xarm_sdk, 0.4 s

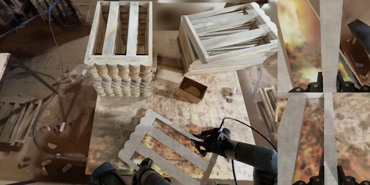R 310 -57 19, 34 55 -76, 85 -53 0, 23. L 162 226 19, 18 29 -94, -85 52 0, 23. Camera 193 206 832, 41 3 -91, 3 -100 -2
right.set_servo_cartesian([309.7, -57.0, 19.2, -179.8, -40.2, 58.2])
right.set_gripper_position(221)
left.set_servo_cartesian([162.1, 226.5, 19.3, -180.0, 19.6, -121.7])
left.set_gripper_position(222)

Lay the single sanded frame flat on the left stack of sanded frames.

right.set_servo_cartesian([309.0, -57.0, 31.3, -179.8, -40.1, 58.2])
right.set_gripper_position(4)
left.set_servo_cartesian([162.2, 226.6, 31.3, -179.9, 19.6, -121.7])
left.set_gripper_position(0)
